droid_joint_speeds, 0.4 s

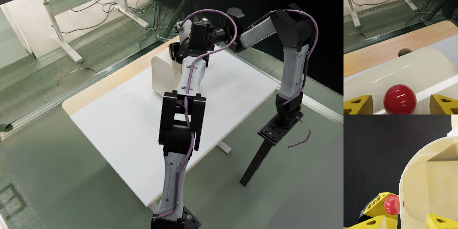R joints -9 108 55 55 -75 94, 431 -216 210, 40 92 1, -3 2 -100, 30. L joints -54 123 110 -18 -26 -14, 418 -136 232, 81 -37 -45, -42 -91 0, 43. Camera -109 401 816, 44 -41 -80, -68 -73 0

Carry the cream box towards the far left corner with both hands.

[0.06, 0.02, 0.05, -0.04, 0.05, -0.01, 0.69, 0.03, 0.10, 0.10, 0.01, 0.02, 0.01, 0.55]
